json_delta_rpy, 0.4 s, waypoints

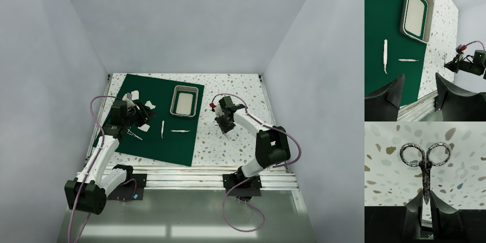R 267 -230 62, 19 5 -98, 48 -87 5, 12. L 281 173 210, 71 -49 -50, 7 -66 75, 54. Camera -167 14 962, 49 0 -87, 1 -100 0

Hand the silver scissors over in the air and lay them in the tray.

{"right": {"position": {"x": 18.3, "y": 77.8, "z": 59.8}, "rotation": {"roll": 4.8, "pitch": -26.4, "yaw": 14.8}, "grip": 0.00}, "left": {"position": {"x": 30.5, "y": -47.0, "z": 5.2}, "rotation": {"roll": -12.5, "pitch": 18.9, "yaw": -14.3}}}
